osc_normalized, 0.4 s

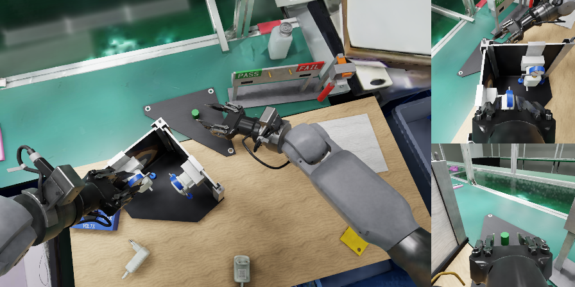R 650 220 57, 24 88 -42, 97 -26 1, 49. L 418 311 161, 44 -26 -86, -56 -83 -3, 30. Camera 363 114 768, 28 7 -96, 23 -97 0

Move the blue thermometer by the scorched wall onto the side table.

[-0.001, -0.001, -0.003, -0.005, 0.001, 0.001, -0.13, 0.002, 0.004, 0.002, -0.004, 0.001, 0.003, 0.71]
